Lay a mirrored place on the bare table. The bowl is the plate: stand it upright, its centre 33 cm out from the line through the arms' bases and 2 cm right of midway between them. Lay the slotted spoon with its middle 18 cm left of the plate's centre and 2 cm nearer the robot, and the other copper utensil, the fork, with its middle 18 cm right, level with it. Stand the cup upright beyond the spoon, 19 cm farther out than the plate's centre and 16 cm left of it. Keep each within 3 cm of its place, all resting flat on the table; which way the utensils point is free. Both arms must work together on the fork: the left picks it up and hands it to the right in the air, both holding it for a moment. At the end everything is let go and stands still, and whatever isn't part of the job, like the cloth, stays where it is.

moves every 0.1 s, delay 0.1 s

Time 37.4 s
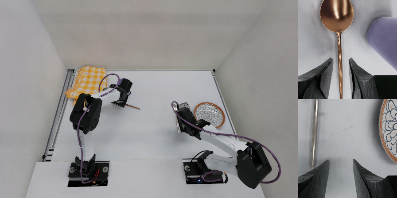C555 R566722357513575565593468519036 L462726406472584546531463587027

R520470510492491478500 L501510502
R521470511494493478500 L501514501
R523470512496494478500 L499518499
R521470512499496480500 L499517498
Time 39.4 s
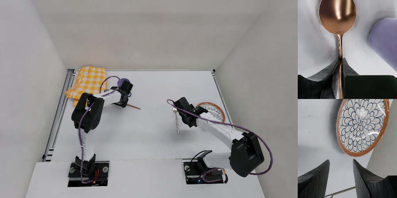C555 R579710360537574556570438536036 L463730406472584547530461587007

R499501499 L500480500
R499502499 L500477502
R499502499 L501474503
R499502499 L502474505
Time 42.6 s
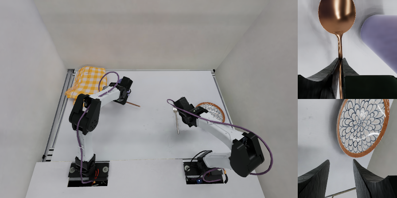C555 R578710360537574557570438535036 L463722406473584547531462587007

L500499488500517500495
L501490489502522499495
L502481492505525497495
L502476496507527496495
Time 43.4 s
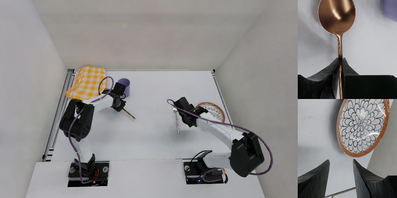C555 R578710360537574556570438536036 L463725395490587549561467572007

L505483493506530497495
L505482493506530496495
L505482493506530496495
L504483491506530496495
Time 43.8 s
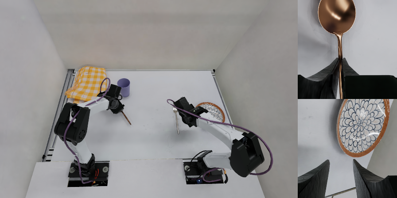C555 R578710360537574556570438536036 L463725389506587549579466551007

L505484490506530496495
L505485489506530496495
L505487489506530496495
L504489489506529496495
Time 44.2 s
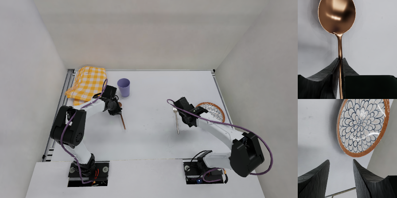C555 R578710360537574556570438536036 L463724384520587545589465529007

L504498492505524497495
L505506495505519497495
L505510499505513497495
L505512503505508496495
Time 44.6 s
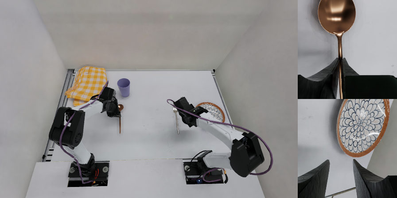C555 R578710360537574556570438536036 L464726379529587540593464509007

R505507500499500495500 L504510506504504496495
R509513500498500491500 L504506508504502496495
R514519501497500487500 L503502508504501497495
R516519502498500486500 L502501506503501497495
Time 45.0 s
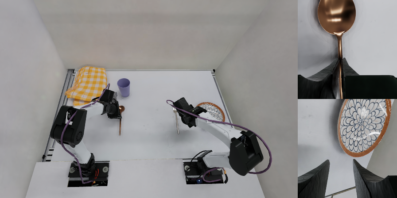C555 R579712360539574554568437537036 L464730379532586541593463504007

R515514504501500486500 L501500504502501497495
R512507506503499489500 L501500503
R511504506503499490500 L501499502
R510502506503499491500 L501499502
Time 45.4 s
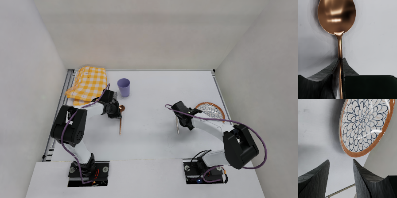C555 R582717359546572552562432539036 L464730380533585541593462503007

R510503505502500491500 L501499502
R511505503502500490500 L501499502
R511504503502500491500 L501499502
R510504503502500491500 L501499502
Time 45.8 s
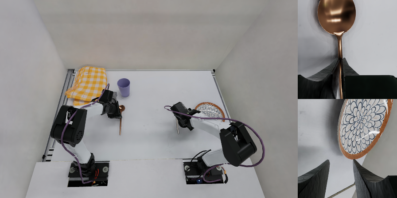C555 R584719360550569552558428539036 L465730380535584541592461503007

R508500503502499493500 L500499502501500500521
R507498503502499494500 L500499502501499501521
R506497502502499495500 L500500501500499501519
R506497502502500495500 L498501500
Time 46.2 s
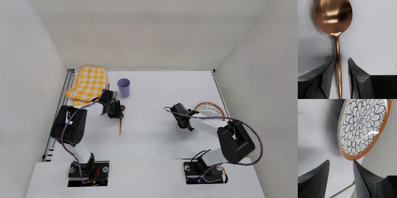C555 R585721360552567553556427539036 L465729380537583542591459502025

R506497501502500496500 L497501500
R506497501501500496500 L497501500
R505498501501500496500 L497501500
R503498501 L497501500
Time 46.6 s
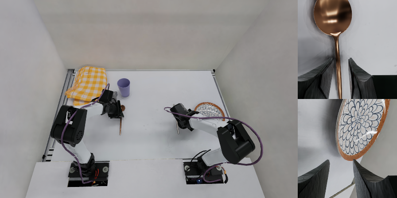C555 R585720361553566553554425538036 L465729380537583542591459502026

R502499500 L497501500
L497501500
L497501500
L497501500
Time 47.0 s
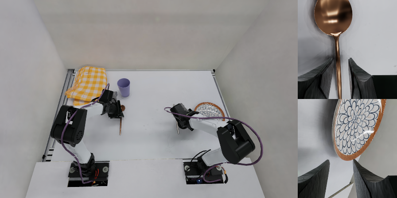C555 R586720361555564554552423537036 L465729380536583542591459502026

L498501500
L498501500
hold
hold
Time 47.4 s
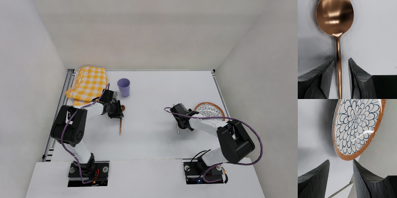C555 R586720361555564554552423537036 L465729380535584542592460503026

hold
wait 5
R503506502 L500486497
R506512504 L500471495
R505512504 L501470495
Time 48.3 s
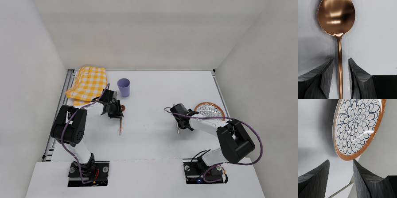C555 R586720361555564554552423537036 L464729380533585541592462504026

R505513506 L497458493504502499500
R504513509 L493450494509502499500
R504512509501499502500 L492452494509503499500
R504514510501499503500 L484457492511503501500
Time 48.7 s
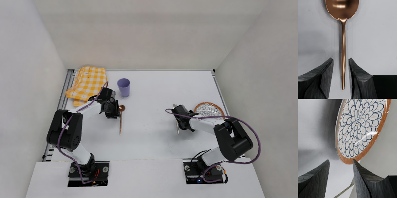C555 R589724361557563552551423537036 L461722376529587540594466505026

R503514513501498503500 L478466487511504504500
R503515514502498503500 L471472482512504506500
R504515514501498503500 L467476477513505508500
R502511513502498503500 L466480474513506508500
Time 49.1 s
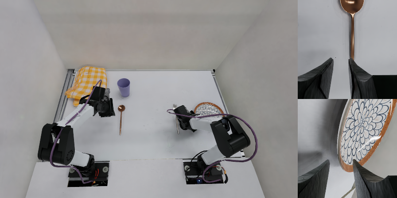C555 R592729362558563552551423538036 L453712372524584548596473501026

R500508512502498504500 L467482475513506509500
R497504510502497504500 L467482476513507508500
R497503507502498503500 L468482477513508508500
R497502505501498503500 L469483479513509508500
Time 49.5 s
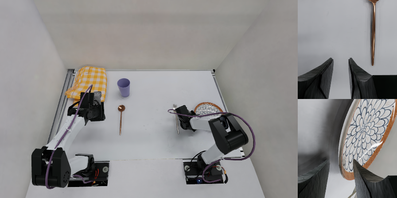C555 R593731365557563553551423537036 L441707364515581557599484497026

R497502504501499503500 L473485479512510507500
R497502504500499503464 L481488482511511505500
R497502504500499503464 L488490485509511503500
R498502503500499502476 L498493490508512501500
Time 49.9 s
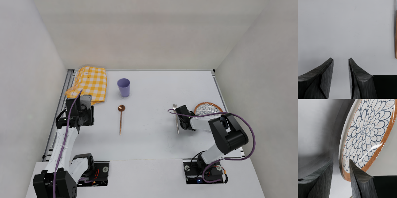C555 R593730365557563553551422537017 L428703357506576565600497495026

R496504502500499504492 L503495494506511499500
R496504502500499504492 L509498498505510497500
R496504501500500504492 L511498501505508496500
R496504501501500504492 L513498503505507495500
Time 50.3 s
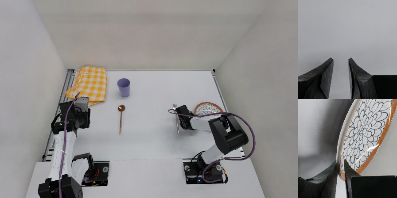C555 R593730365557562554549422538009 L425701354505575566600501491026

R495504501501500504492 L513498503505506495500
R496495501501500504492 L512498503505505495500
R496487501501500504492 L512498503505505495500
R496482501501500504492 L511497504505504495500
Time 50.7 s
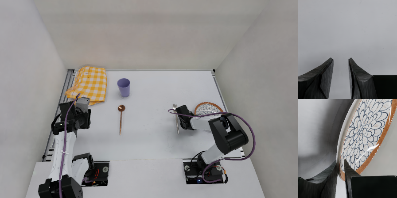C555 R593730365557562554550422538009 L426702353507575566599501488026

R496479501500500503492 L508495506505503496500
R497477502 L505494507504502498500
R498477502 L502496506503501499500
R500476503502501498493 L501497504
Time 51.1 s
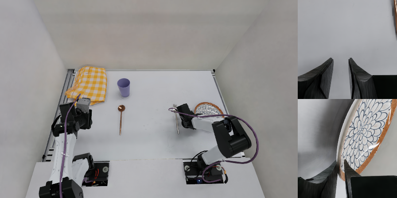C555 R592728365553566553553426540009 L428701353512572568599498485026

R501475503503501497493 L500499502
R502474503503501496493
R503472504504501496493
R503473504504501495493
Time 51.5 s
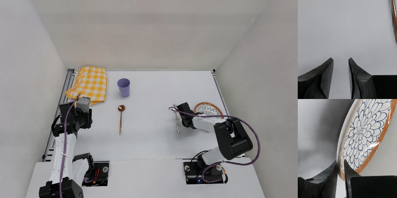C555 R591727365551569552555428541009 L428700354512571570599499484026

R504475505504501494493
R505476505505502494493
R505477505505502494493
R505478505505502494493
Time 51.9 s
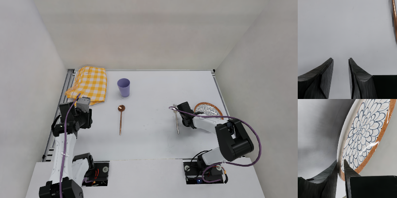C555 R591726364550570551556429542008 L428701354512571569599499484026

R505478505505502494493
R506479505505502494493
R507483503504502493494
R508485504504502492494
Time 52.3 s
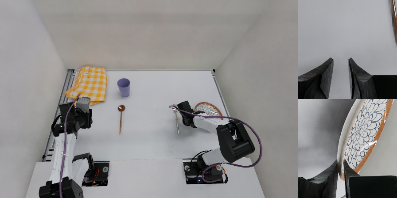C555 R591724364550570551557429542008 L428701354512571569599498484026

R507486505505501493494
R507487506505501493494
R507488505505501493494
R507490504504502493494
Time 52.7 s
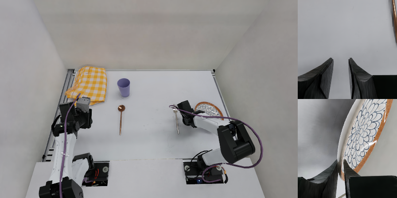C555 R591723365550569552557428541008 L428701354512571569599498484026

R505492504503501495494
R503494504502501496494
R502497502
hold
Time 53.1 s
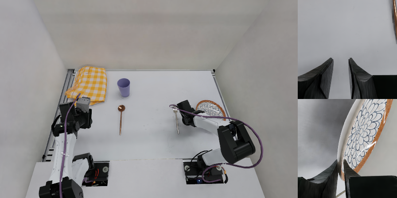C555 R592720366554565553554424538008 L428701354512571569599499485026

R500502500
R500503499
R500503499
R500503499
R500503499
R500503499
R500503499
R500503499
R500503499
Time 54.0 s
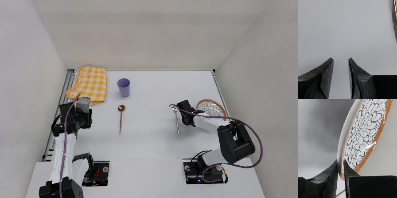C555 R592720366555564553553424537008 L428701354512571569599499485026

R499502499
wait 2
R490500498500495501494
R481498498500491501494
R468496496500484501494
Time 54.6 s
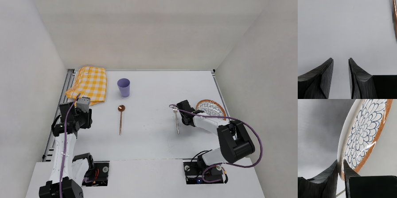C555 R591720366554564554552424538008 L428701354512571569599499485026

R461494494500481501494
R459493492500479501494
R460495490499479500494
R461498488497478499494
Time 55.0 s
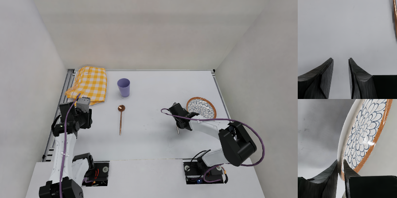C555 R580718367543563564546423545008 L428701354512571569599499485026

R462499487497478499494
R461500488497477499494
R461500489497477500494
R459502490497477500494
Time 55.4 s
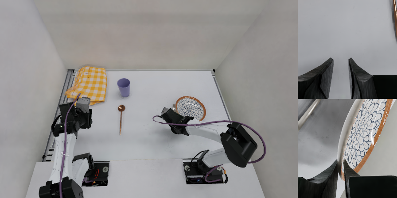C555 R566716365527563573531423555008 L428701354512571569599499485026

R456502491497476501494
R453503492498475502494
R452503494498475503494
R450504495498474503494
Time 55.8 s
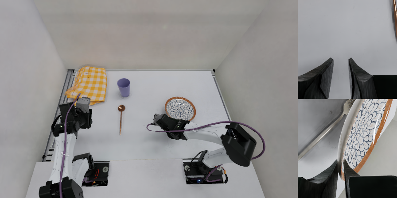C555 R554716363510563577516423562008 L428701354512571569599499485026

R449506495498474502494
R447507495498473502494
R445507494498473503494
R444505495498472504494
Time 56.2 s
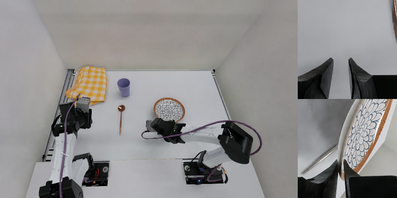C555 R541717362494564576499424564008 L428701354512571569599499485026

R444503496498473505494
R454501497498479506494
R457501498499481507494
R459500498499483508494
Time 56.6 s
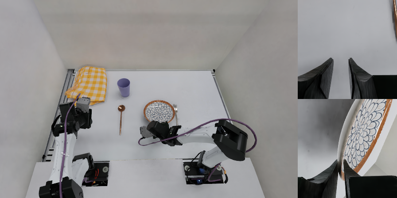C555 R531720361480567572484425565008 L428701354512571569599499485026

R459499499500484509494
R463499498499486509494
R468500498499489509494
R473500499499491509494
